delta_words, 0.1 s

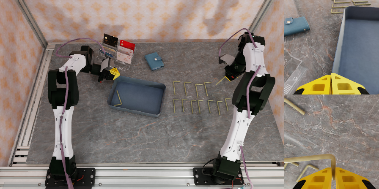R 433 872 597, 0 100 -1, 82 0 57, 4. L -128 898 635, 92 38 -1, -2 3 -100, 0. Camera 952, 0 87 50, 100 0 0

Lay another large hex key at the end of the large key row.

R left 22 up 5 away 16 ccw 34 close 4 L right 1 down 26 near 5 tipnear 2 cw 1 tipleft 2
